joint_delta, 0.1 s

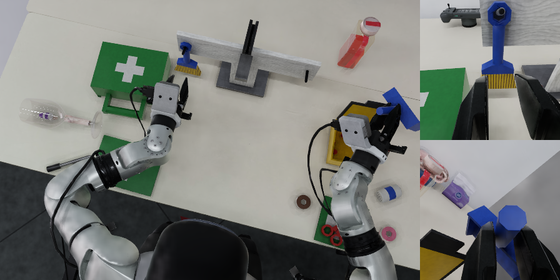R joints -35 -60 21 -17 23 42 -34, 402 -273 216, 96 -28 8, -24 -62 75, 14. L joints -45 57 -49 -14 -71 5 50, 394 148 126, 97 -1 -24, -1 -100 1, 23. Camera 74 -2 940, 25 6 -97, 24 -97 0

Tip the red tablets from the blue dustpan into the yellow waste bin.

R500446549510433430537486 L500500500500500500500501
